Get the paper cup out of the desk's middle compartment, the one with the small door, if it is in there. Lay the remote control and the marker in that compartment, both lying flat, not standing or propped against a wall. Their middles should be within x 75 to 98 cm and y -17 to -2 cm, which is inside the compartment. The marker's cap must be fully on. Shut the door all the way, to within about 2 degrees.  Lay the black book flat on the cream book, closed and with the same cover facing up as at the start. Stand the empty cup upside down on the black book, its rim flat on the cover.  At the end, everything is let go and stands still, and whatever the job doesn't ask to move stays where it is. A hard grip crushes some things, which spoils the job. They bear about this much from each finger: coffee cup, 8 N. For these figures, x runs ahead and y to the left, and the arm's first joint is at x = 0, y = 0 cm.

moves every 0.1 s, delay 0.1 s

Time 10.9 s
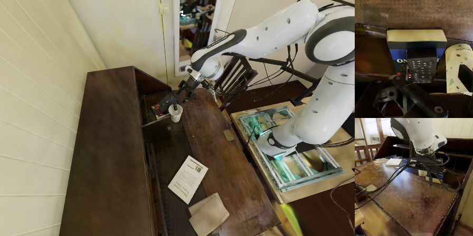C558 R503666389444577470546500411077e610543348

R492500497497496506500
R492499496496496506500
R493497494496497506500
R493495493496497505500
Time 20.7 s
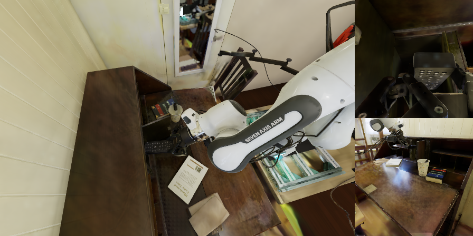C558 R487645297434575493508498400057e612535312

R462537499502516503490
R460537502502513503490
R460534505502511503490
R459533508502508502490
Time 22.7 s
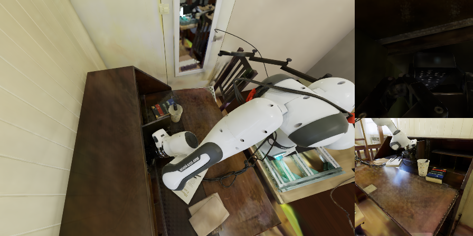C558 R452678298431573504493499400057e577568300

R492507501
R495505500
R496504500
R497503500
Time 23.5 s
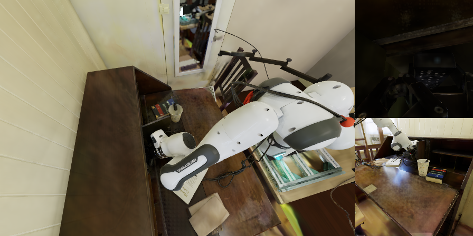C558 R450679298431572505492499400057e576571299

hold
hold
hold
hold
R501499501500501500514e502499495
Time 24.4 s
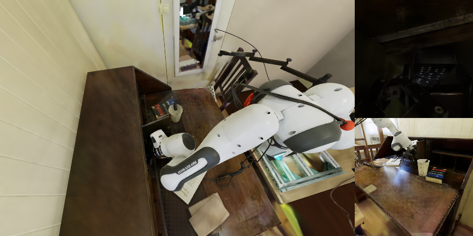C558 R449679299430572506491499400070e576571298

R504503500
R504503500
R503502500
R502500500
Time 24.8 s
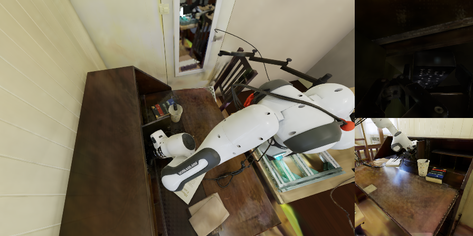C558 R450680299431572506492500400070e576571298

hold
hold
R505492499
R510487498
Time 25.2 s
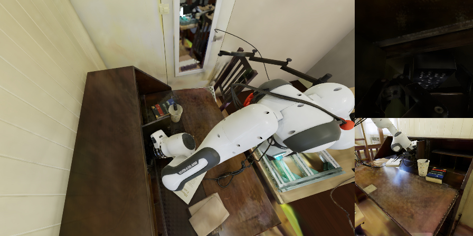C558 R450680299431572505492499400070e577570298

R522474497
R533462497
R545450496501499500500
R554443496502498500500
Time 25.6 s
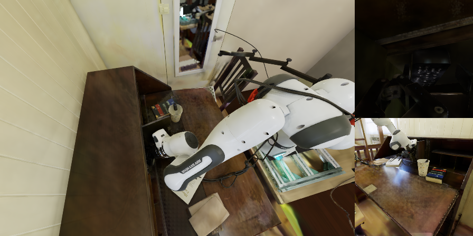C558 R455674298431573504492498400070e581564300

R553442498503492498500
R549445500504486497500
R540450505505480496500
R533454508506475494500
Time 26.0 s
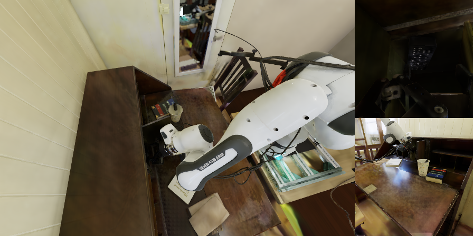C558 R466659295432573499502500400070e592550304

R528457513507473494500
R526458513507473494500
R525459513508473495492
R524459513509472496492
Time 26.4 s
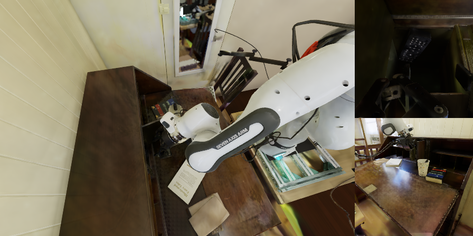C558 R472647299439578486529505404068e604540310

R523460516510473496494
R521461518511473496500
R520463521512474496500
R519465523513474497500
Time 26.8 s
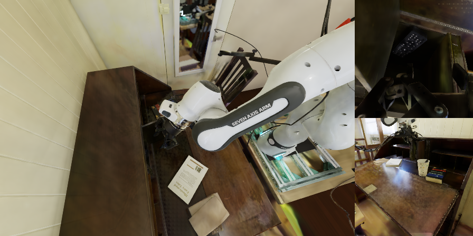C558 R478637303448583479554512417062e614534314

R518468526514475497493
R516469528514475497493
R513472531515476497494
R510474533515477496500
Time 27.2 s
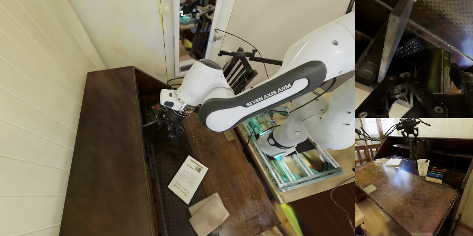C558 R485629312458588479573520435054e621531317

R508478536516477496500
R506482537517478495500
R505487540517478495491
R504491541517478494491
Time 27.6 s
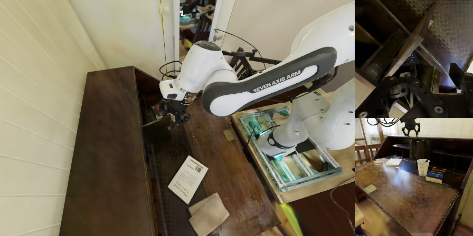C558 R490626323467594488587524456052e624530318

R502496543517478493494
R501500545517479493500
R498506545516479493500
R495512545516479492500
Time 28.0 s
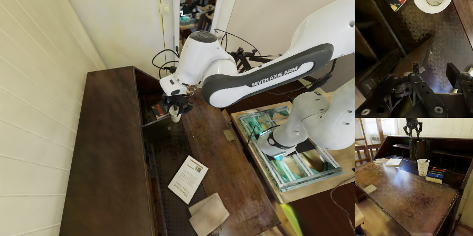C558 R495626337477597499595522479046e623530320

R490510532511484494500
R488514531511485494486
R488516533511484494486
R488514529510486495489
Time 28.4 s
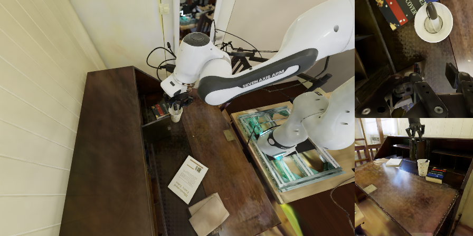C558 R497631348484598509599516497033e620531321

R488517531510485494500
R487518530510485494500
R487518529509485494500
R485512521506489496500
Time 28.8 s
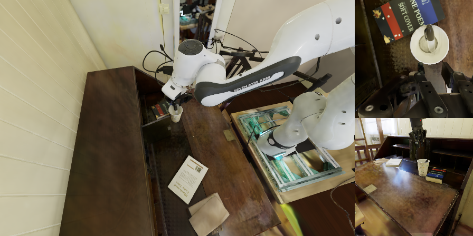C558 R498637357490598518599508512032e616533322

R484510518505491497500
R483508515504491498500
R484507515504492499500
R484507513504492499500
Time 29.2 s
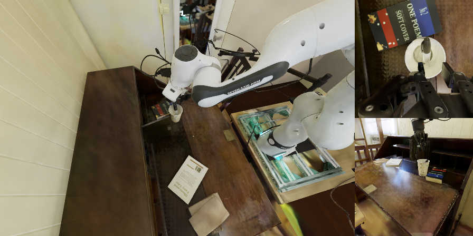C558 R499641362493597522598503519032e613534322

R483506512503493500500
R482505510503494500500
R481505510503494501500
R481505510503494501500
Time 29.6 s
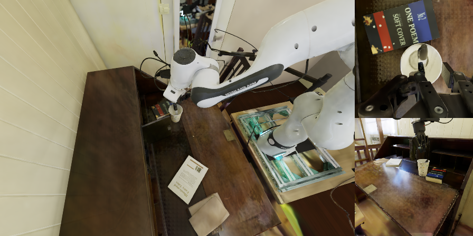C558 R500643365495597525597499524032e611535323

R481505509503494501500
R481503507502495502500
R480501505501496503500
R480499503500497504500
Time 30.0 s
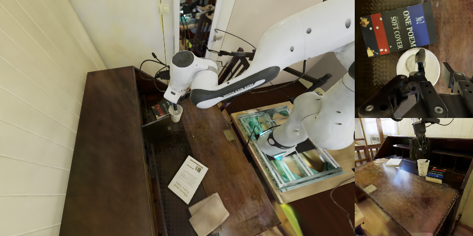C558 R500645367496596527596497526032e610536323

R479498502500497504500
R480498502500497504500
R480498502500497504500
R483500501500498503500
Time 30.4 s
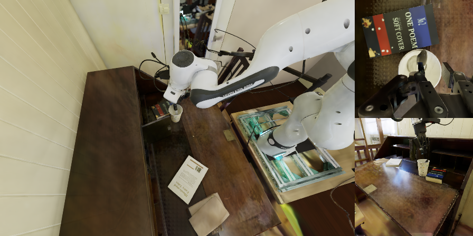C558 R498644367494596527596498528032e609536323

R488501500
R493502498
R497501497
R499500497
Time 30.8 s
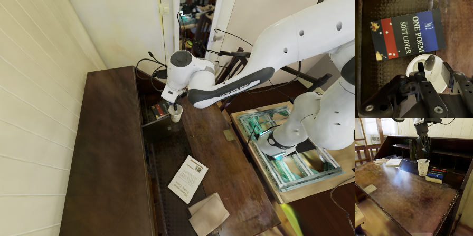C558 R495645368492596527596500529032e608537323

R501499497
R502499498
R502499499
R503499499
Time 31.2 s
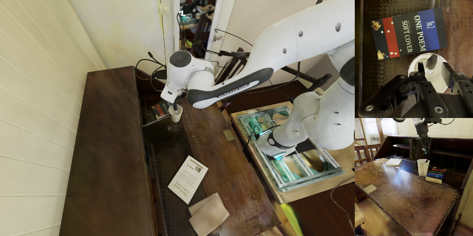C558 R494645367492596527596500529032e607537323

R503499499
R503499499
R503499499
R503499499
R503499499
R504500501
R505502503
R507505506
R508508508499499499500
R506520510
R503530512
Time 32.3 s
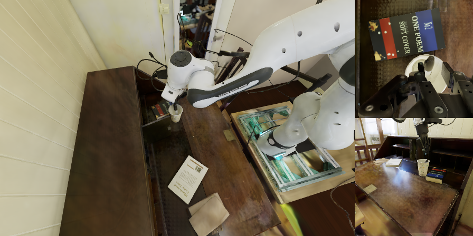C558 R496646369493596526596499529032e607538324

R499535512
R497537511
R495530509
R495521507
